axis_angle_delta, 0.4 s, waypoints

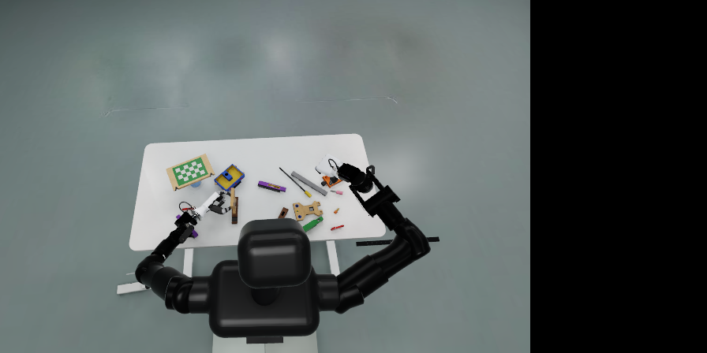R 458 -256 253, -10 14 -98, 81 58 0, 52, tips -45 113 187, -44 183 203, -49 123 148, -68 130 138, -88 137 128. L 424 148 88, 1 -100 -1, 100 1 1, 43, tips 36 106 189, 38 183 200, 43 125 148, 65 130 140, 85 134 133. Camera -90 -7 1309, 47 0 -88, -1 -100 0

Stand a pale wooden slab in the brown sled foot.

right position: 0.0 0.0 0.0; gripper: 5.1; thumb: 0.0 -0.1 0.0; index: 0.0 0.1 0.0
left position: 0.0 0.0 -0.9; rotation: -0.76 0.49 -0.43 0.1; gripper: 0.0; thumb: 0.0 0.0 0.0; index: 0.0 0.0 0.0
